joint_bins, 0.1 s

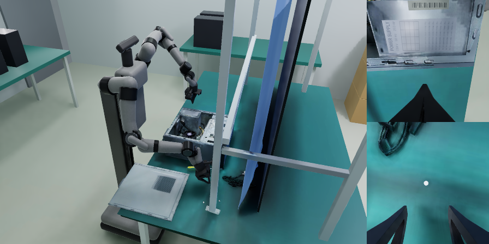R joints -12 25 -22 -90 34 55 9, 527 -170 51, 48 11 -87, 26 -97 2, 47. L joints -60 97 -83 -131 -5 23 -53, 259 324 216, -2 0 -100, -100 -1 2, 0. Camera 774 -1207 1153, -29 77 -56, 93 36 0

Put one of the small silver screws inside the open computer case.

129 123 131 131 118 129 122 131 128 128 128 128 128 128 128 0
